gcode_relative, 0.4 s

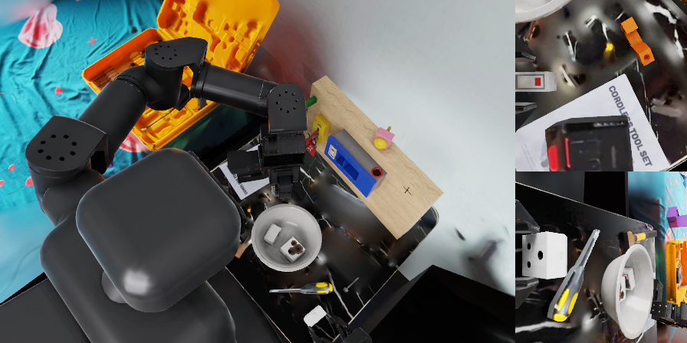R 235 -199 19, 6 86 -50, 100 -7 -1, 43. L 397 119 48, -1 1 -100, 58 81 0, 41. Camera 33 -205 1086, 30 34 -89, 75 -66 0

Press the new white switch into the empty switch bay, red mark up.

T1 G91 G1 X0.0 Y0.0 Z0.0 A0.0 B0.0 C0.0 S0.0
T2 G91 G1 X0.4 Y-0.2 Z-8.7 A0.0 B0.0 C0.0 S40.2
